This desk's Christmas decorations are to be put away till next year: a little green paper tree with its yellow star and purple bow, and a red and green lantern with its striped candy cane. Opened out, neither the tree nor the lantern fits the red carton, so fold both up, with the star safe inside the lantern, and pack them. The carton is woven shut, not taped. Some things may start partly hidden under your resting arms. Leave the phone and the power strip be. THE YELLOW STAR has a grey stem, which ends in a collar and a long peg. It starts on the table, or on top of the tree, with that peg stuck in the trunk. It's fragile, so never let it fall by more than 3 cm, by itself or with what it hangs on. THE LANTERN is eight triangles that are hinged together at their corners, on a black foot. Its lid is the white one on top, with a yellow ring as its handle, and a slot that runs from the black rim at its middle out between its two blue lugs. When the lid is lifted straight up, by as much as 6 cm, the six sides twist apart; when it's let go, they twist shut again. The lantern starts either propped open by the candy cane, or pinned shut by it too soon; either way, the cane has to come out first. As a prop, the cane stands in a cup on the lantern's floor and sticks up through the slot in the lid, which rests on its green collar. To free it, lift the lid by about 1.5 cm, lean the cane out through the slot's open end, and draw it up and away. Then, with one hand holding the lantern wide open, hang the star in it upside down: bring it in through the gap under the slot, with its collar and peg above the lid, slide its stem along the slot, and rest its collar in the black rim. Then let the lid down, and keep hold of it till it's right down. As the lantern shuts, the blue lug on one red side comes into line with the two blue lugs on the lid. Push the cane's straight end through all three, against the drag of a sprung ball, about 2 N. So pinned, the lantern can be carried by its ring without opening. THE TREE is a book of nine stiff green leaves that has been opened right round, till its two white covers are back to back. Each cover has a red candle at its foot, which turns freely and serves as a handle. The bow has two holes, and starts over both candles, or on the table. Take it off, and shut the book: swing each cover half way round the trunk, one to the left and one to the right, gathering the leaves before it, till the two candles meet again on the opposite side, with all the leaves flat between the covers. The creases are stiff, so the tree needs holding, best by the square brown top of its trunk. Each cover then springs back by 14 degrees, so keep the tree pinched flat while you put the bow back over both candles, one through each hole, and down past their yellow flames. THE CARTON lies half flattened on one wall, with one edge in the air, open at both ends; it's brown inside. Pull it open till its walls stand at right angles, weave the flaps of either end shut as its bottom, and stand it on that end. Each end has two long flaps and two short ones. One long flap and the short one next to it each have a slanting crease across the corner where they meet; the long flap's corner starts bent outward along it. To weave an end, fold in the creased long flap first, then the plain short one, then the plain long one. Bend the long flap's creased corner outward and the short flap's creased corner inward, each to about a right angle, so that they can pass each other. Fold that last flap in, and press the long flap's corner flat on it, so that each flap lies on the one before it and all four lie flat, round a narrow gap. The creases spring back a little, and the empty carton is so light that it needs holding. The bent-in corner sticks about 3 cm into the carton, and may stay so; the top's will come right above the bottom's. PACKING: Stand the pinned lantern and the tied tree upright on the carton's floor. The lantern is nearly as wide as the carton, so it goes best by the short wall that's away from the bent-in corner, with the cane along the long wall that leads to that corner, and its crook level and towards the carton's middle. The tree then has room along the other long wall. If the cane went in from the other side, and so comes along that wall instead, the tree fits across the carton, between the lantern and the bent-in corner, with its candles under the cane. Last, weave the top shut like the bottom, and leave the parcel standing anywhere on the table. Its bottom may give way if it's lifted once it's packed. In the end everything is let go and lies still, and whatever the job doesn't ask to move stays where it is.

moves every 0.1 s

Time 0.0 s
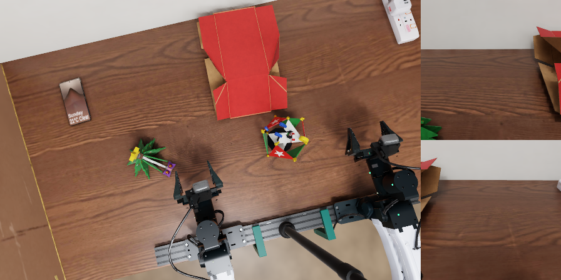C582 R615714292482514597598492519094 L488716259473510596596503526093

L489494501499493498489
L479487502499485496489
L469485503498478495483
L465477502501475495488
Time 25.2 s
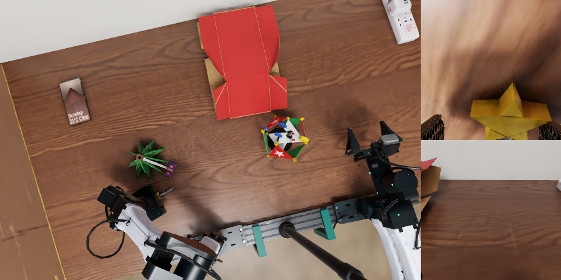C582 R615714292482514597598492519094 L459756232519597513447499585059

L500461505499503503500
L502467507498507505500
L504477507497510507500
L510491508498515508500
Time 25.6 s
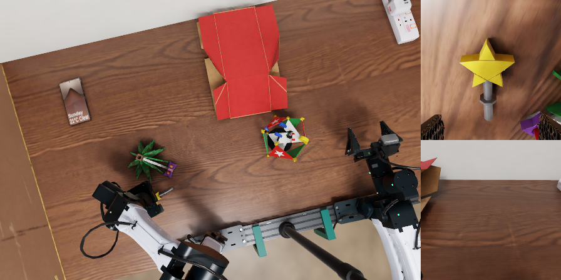C582 R615714292482514597598492519094 L458745235514598514453494588059

L514500509498519508500
L516502512499522508500
L517505513499523508500
L519505513499523508496
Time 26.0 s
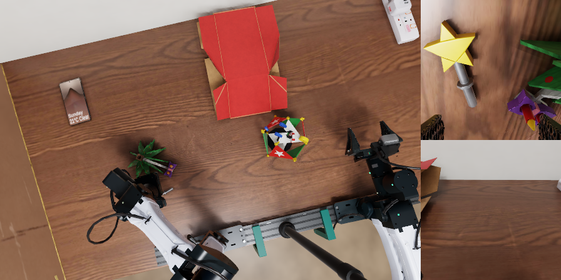C582 R615714292482514597598492519094 L461742242506599515473487595059

L520504513500523508500
L521503513500523509500
L521503513500523509500
L521503513500523509500
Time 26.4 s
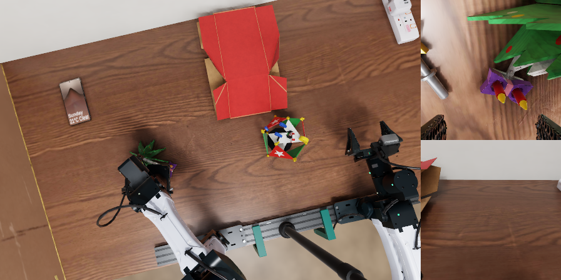C582 R615714292482514597598492519094 L464740250499598520495480598056

L520504513500523509500
L522504512500523509500
L525504511501522510500
L526503511501522510495
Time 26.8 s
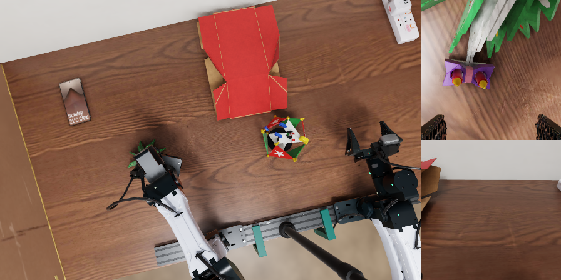C582 R615714292482514597598492519094 L471737259493596528524474594055

L526503510501522510495
L525503510501522510500
L525504509501522510500
L527504509502522510500
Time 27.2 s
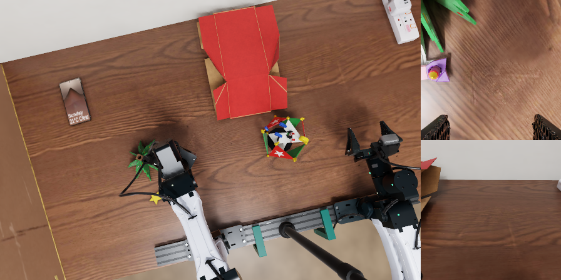C582 R615714292482514597598492519094 L478734267491592538547471583052

L529504507502522511500
L530504506502522511495
L529504506502521511495
L530504506503521511500
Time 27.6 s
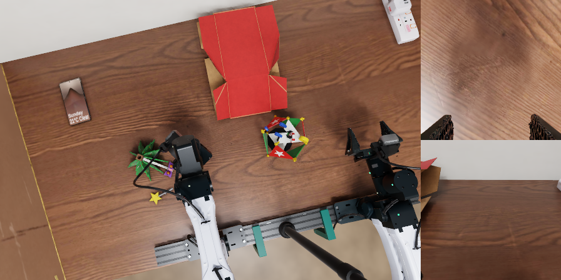C582 R615714292482514597598492519094 L486731273491588547566470569048

L531505504503521511500
L532505502504521511500
L533504501504520511500
R490498497496493497485 L533504500504520511500
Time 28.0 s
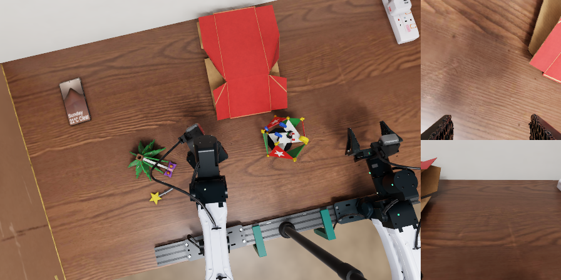C582 R615714292482514597598492519094 L498727278495582557582470549048

R480496495493487494485 L533505500505520511500
R472490492491481492477 L533505498506520511500
R468482490493477492484 L535506495506520511500
R464481487493474492477 L535505493506520511500
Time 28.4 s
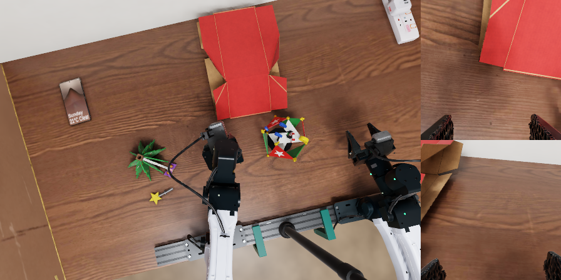C582 R609715290469530590593489535060 L512723281504573568594474522048

R462483485493473493484 L535505493506519511500
R462484484493472494482 L535505491507519511500
R462485482494471495489 L536506490508519511500
R463486480494471497495 L535506487508519510500
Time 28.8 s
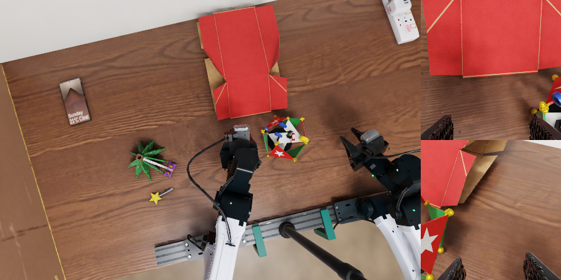C582 R599714285451543576581489558038 L525718281516564576598479498048

R463487479494470498500 L535506485508518510500
R465487478495471500500 L535506484509518510500
R466488478495471501500 L536506483510518510500
R469488479496473502500 L532507481509517509500
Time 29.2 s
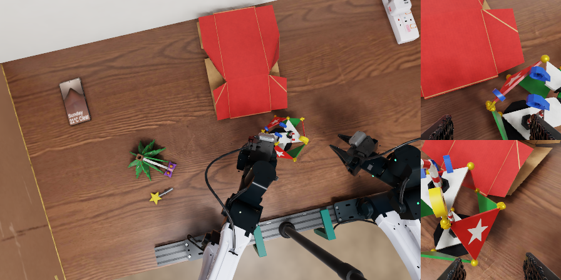C582 R591714280435551556563496577038 L539714279529553580596486474048

R473487482497476503500 L527508481507515508500
R477487484499479504500 L521509483506512507500
R482487488500484504500 L513512487504508506500
R485490493501489503500 L509512490503506506500
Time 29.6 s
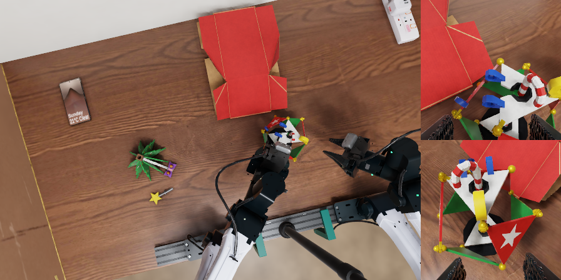C582 R585713276426552542550501587038 L548711275539546580591491460048

R487493498502493502500 L508511492503505505500
R489494501503496502500 L508509492503505505500
R491496502503498501500 L506511492502504505500
R493500502 L505512493501503505500
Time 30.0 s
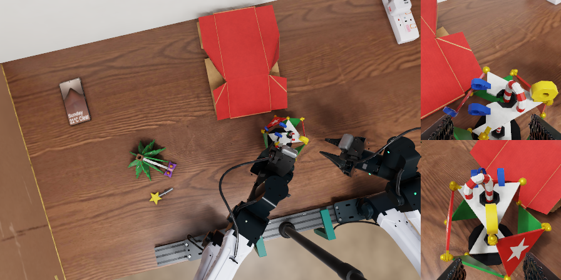C582 R582712276423550540545498589038 L551708274543542580589494455048

R495504503 L504513494501503504500
R496506503 L504512494501503504500
R497508503499502500500 L504512494501503504500
R498508501 L503514494500502505500
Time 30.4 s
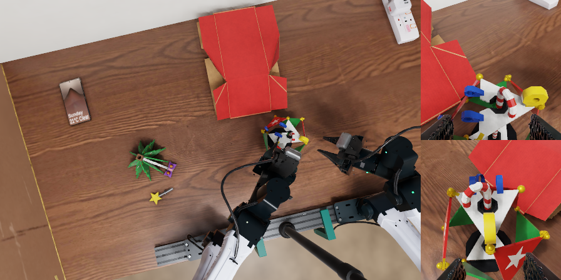C582 R581712277423549541546497589038 L553707274545540580588495453048

R499508500 L501516495499501504500
R499506499 L500517496499501504500
R499505499 L499517496499500504500
R500505499 L498518496498500504500
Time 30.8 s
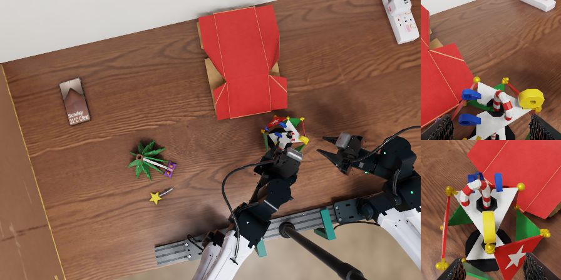C582 R581712277423549542546497589038 L553706274546538580588496452048

R500505499 L498519496498500504500
R500505499 L498519496498500504500
R500505499 L498519496498500504500
R499505499 L498519496498500504500
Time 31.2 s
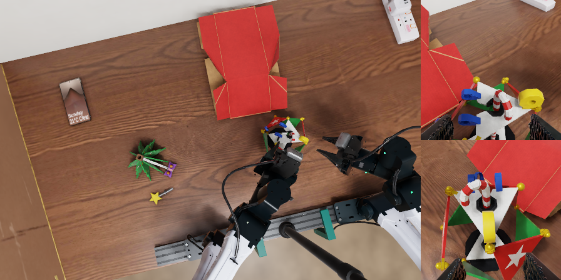C582 R581712277423549542546497589038 L554706274546538580587496452048

R500505499 L498518496498500504500
R500505499 L498519496497500505500
R500504499 L498518496497500504500
R500504499 L498518496498500504500
R500504499 L498518496498500504500
R499504499 L498519496497500504500
R499504499 L498518496497500504500
R500504499 L498518496498500504500
R500504499 L498518496498500504500
R500504499 L498518496497500504500
R499504499 L498518496497500504500
R499504499 L498518496498500504500
R499503499 L498518496498500504500
R500502500 L498519496497500504500
R500502500 L498519496497500504500
R499501500 L498518496497500504500
R499501500 L498518496498500504500
R494505502499499500500 L500533500496499506500
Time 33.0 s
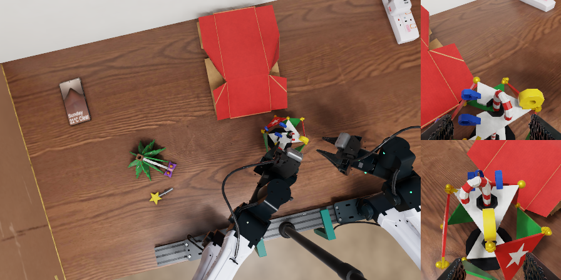C582 R580713277423549542546498589038 L554706274546538580587496452048

R489509504499498500500 L502547504494497508500
R488512504 L503556505491497510500
R488515504498499499500 L506546509493496508500
R488512505 L508528512498496504500
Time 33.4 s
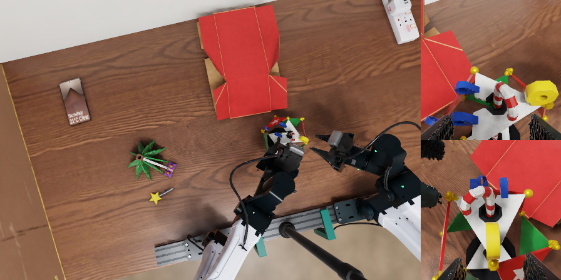C582 R576715279422548539544497590038 L556715278543542580588498453048

R490512504498500499500 L509518512499497502500
R492511504 L507517510498498501500
R492510504 L506514510
R493509504 L506511510
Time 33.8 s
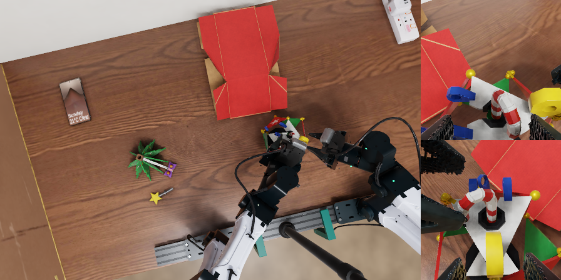C582 R573718281422550538543498590038 L559718281542543580589499454048

R495507502 L505509508
R495507502 L505507507
R494507502 L505505506500500500500
R494507503 L505504507
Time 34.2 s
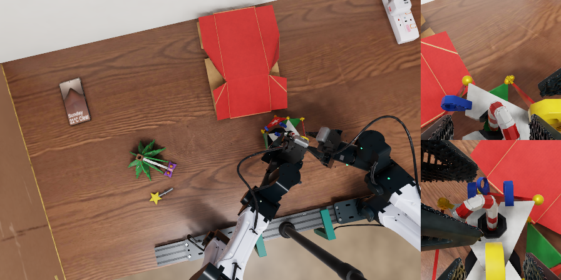C582 R571720282422550538543498590038 L560719283542542580589499454048

R494508503 L505505506500500500500
R496506502 L504506505
R498505500 L503506503
R499503499 L502506502
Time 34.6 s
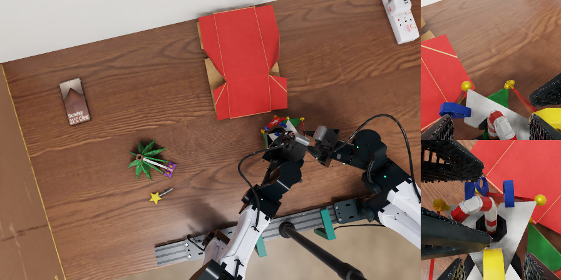C582 R570721282423550538544498590038 L561719284542541581589499454048

R499502499 L502506502
R499502499 L502506501
R499502500 L502506501
R500502500 L502506501
R500502500 L502506501
L502506501
L502506501
L502506501
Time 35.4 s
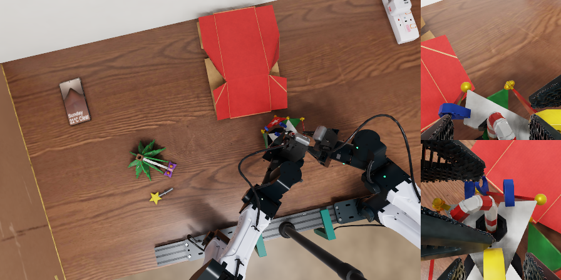C582 R570721282423551538544499590038 L561719284542541581589499455048

L501506501
L501504500
L501503500
L501503500
L500503500
L500503500
L500503500
L501503499
L501503499
L500502499
L500503500
L500503500
L501503499
L501503499
L500503499
L500501501
L501498502
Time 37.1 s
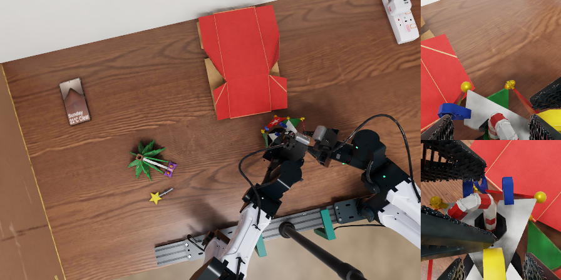C582 R570722282423551539544499590038 L561719285542541581589499455048

L502498501
hold
L500503499
L500504499
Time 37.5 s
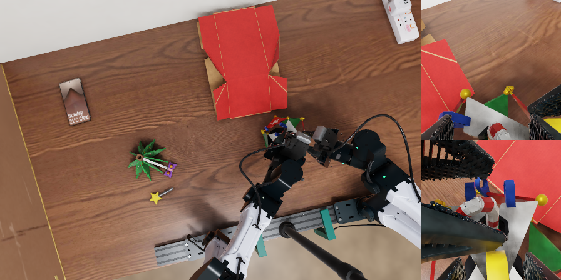C582 R569721282422550538544499590038 L561718286542541581589499455048

L500504499
L500504498
L500504498
L500504498
L500504499
L500504499
L500503499
L500503498
L500503498
L500503499
L500503499
L500503498
L500503499
L500503499
L500503499
L500503498
L500503498
L500502499
L500502499
L500502499
L500502499
R499499500500500500462 L500502499499500500460
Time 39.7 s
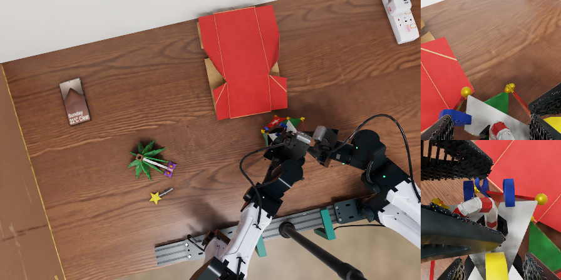C582 R569722282423551538544499590038 L561719285542541581589499455048

R499500500500499500462 L500501499499500500460
R499499500500499500488 L500501499500500500475
R499500500500499500492 L500500500500500500493
R499499500500499500492 L499501500500500500494
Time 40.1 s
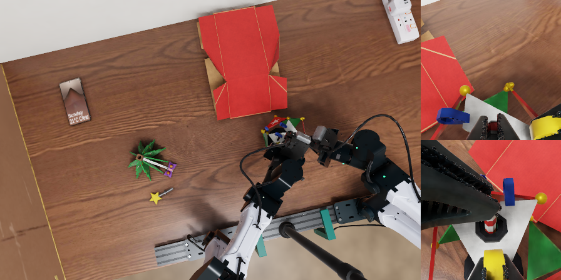C582 R569722282423551538544499590010 L561719285542542581589499454007

R499499500500499500492 L500501500500500500494
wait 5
R499491500501500501492
R499483501
R499484500
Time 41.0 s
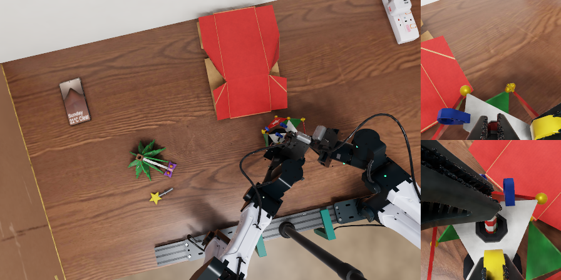C582 R570721282424553538544499590010 L562719285542542580589498454007

R499486500501500502492
R498488500 L498501499500493498494
R498489500501500503492 L497501498499487496494
R498490500501500503492 L491501500498481494494
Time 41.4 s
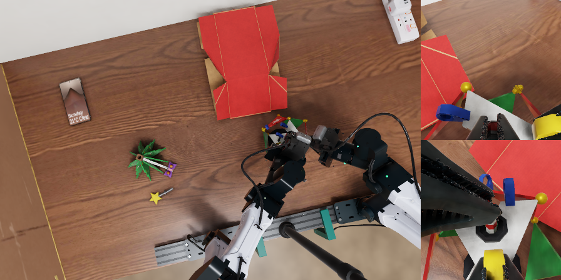C582 R570720282424553538544499590010 L562719285538541583591497459007

R498491500501500503492 L487501502498477493494
R498491500501500503492 L479500506496478489494
R498491500501500503492 L474499508495481487494
R499491501501500503492 L476499507496486489494
